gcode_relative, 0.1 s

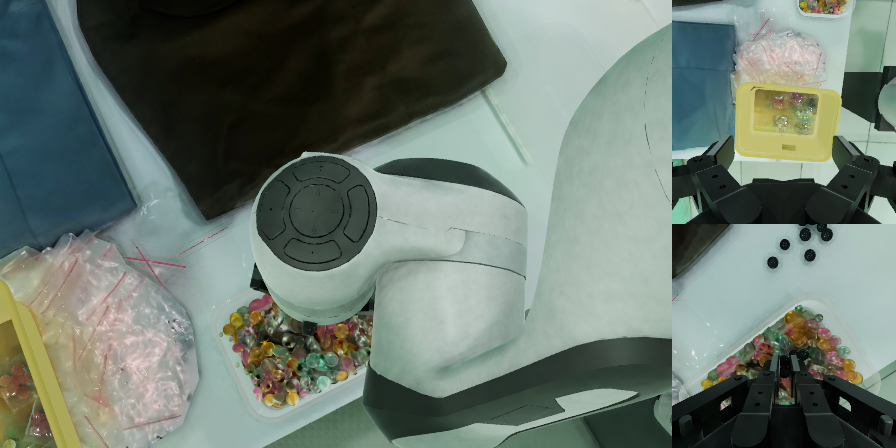R 251 17 63, 0 0 -100, -63 -77 0, 9. L 324 308 313, -1 -1 -100, -100 -2 1, 85. Camera 138 66 854, 21 -12 -97, -48 -88 0

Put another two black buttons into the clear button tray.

T1 G91 G1 X-0.5 Y-0.4 Z0.2 A0.0 B0.0 C0.0 S0.4
